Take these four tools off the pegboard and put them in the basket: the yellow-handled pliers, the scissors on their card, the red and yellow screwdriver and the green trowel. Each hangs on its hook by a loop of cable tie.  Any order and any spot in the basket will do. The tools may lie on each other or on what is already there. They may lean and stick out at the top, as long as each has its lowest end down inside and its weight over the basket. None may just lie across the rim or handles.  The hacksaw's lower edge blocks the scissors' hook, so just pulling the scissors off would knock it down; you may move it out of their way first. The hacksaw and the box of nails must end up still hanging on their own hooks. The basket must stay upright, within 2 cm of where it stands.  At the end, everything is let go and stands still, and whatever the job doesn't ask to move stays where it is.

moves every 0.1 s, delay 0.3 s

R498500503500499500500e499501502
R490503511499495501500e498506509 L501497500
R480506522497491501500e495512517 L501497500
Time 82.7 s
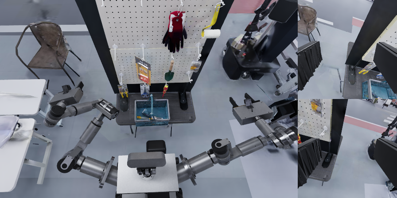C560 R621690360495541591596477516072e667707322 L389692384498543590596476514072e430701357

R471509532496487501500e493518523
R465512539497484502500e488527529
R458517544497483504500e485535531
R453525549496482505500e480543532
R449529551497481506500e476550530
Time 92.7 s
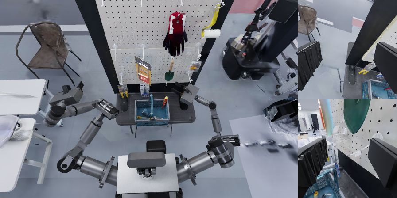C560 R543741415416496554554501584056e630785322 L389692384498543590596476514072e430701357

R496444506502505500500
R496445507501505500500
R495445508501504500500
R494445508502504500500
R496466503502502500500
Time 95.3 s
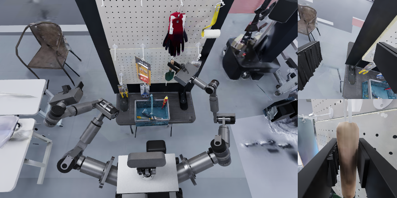C560 R532695429424491565565499576020e619762356 L389692384498543590596476514072e430701357

R500488494
R501486488
R501487483
R501481472
R500474462
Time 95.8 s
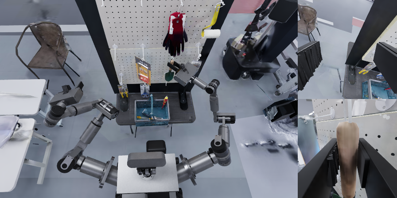C560 R531693427424492565565500576020e619760357 L389692384498543590596476514072e430701357

R500482478
R500494495
hold
hold
hold
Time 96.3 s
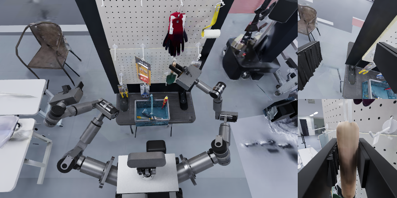C560 R532684414424491564565499576020e620755359 L389692384498543590596476514072e430701357

hold
R500502501e500501500
R498507501499499499490e500503499
R496515502498498497490e499505498
R495522504498497496490e498508496
R493529504497496495490e498511494
R491536504497495493490e497513493
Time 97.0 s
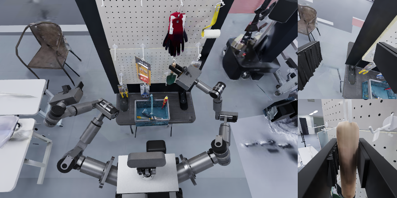C560 R531686415424493564564499577020e620756359 L389692384498543590596476514072e430701357

R491540503497493493490e497515492
R491545501496492493490e497518489
R490548499496492493490e497519488
R490551497496491494490e497521486
R491553494497490495490e497523483
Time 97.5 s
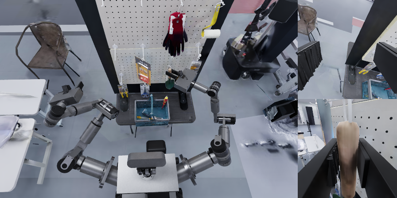C560 R527704416417505556556495583020e619762355 L389692384498543590596476514072e430701357

R492554491497489496490e497523481
R492555488497489497490e496523480
R494554487497489499490e496523478
R495552484498489501490e497522476
R496550483498490502490e497522475
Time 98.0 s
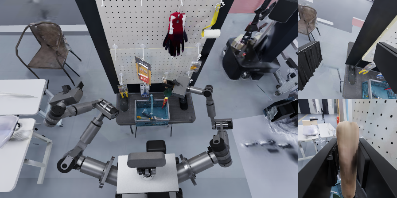C560 R522732413409517538538493592020e618774347 L389692384498543590596476514072e430701357

R498549482499491503490e496520474
R500545480500492505490e496520472
R502543480499493506490e496518471
R503540480500495507490e496516471
R504538481501497508490e496515470
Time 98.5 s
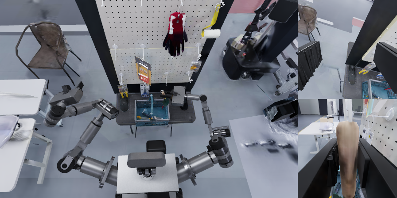C560 R520758404403513520519495598020e616785333 L389692384498543590596476514072e430701357

R506535482501498508490e495513471
R507533483501499508490e495511472
R508530484501501508490e496510472
R509528485501503507490e496509473
R509526487501504507490e496507474
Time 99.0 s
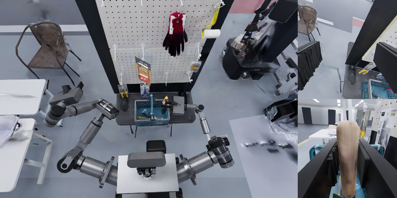C560 R522778394401499512512494599020e614793318 L389692384498543590596476514072e430701357

R509524488501504506490e496506477
R509522489501504505490e496504479
R508518490501504505490e497503482
R507515492501504504490e498502484
R506512493500504502490e498502487
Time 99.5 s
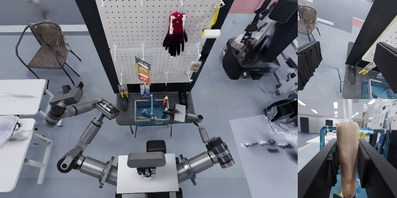C560 R527792386403486517518493598020e612798304 L389692384498543590596476514072e430701357

R504509495500503501490e498501490
R502506496e499501496
R501501499e500500499
hold
hold
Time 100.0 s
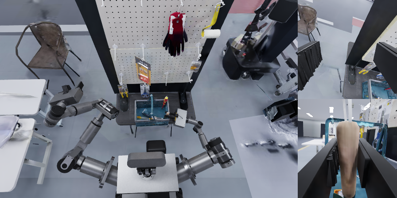C560 R530798383405480523525492597020e611799297 L389692384498543590596476514072e430701357

hold
hold
R500500500500500501530
R500500500500500501530
R500500500500500500515
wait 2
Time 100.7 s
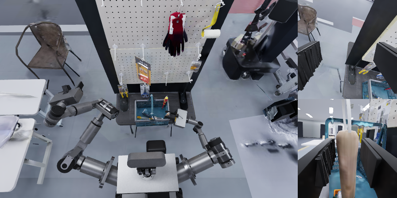C560 R531798383405479523525493597042e611799297 L389692384498543590596476514072e430701357

hold
R515483496
R529465492
R524458500501500500494
R514458508500500499494
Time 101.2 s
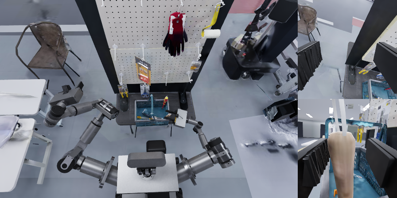C560 R532796382405479523525493597049e612798297 L389692384498543590596476514072e430701357

R501455516501500499487
R490453522501500500488
R481456523500500500489
R475460521500500500492
R470463518500500501492
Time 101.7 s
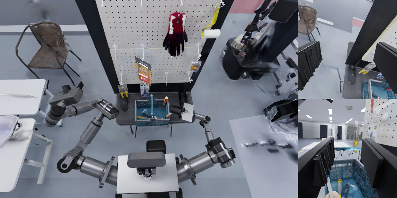C560 R539774387405479524525493596035e620796300 L389692384498543590596476514072e430701357

R467465517500500501493
R463465517500500501493
R461465518499501501494
R461465516499500501492
R462465516500500501494
